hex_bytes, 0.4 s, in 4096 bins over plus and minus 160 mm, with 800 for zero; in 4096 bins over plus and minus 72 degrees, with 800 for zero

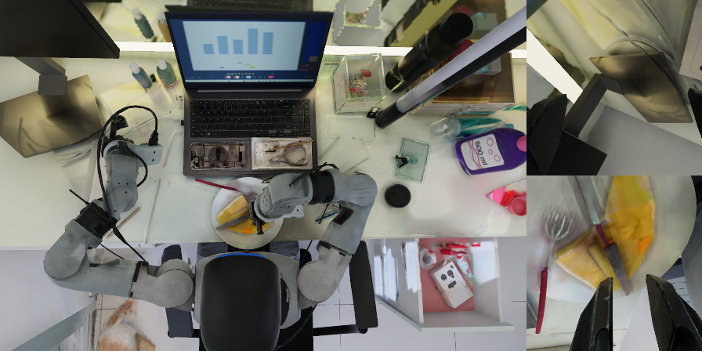R 15 781 -15, -25 95 -21, 12 -18 -98, 21. L -312 745 177, -40 72 57, -29 49 -82, 82. Camera 863, 5 99 11, 100 -5 0

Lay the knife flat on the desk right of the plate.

7E77D57E88D4A3264DBC8800800800800800800001
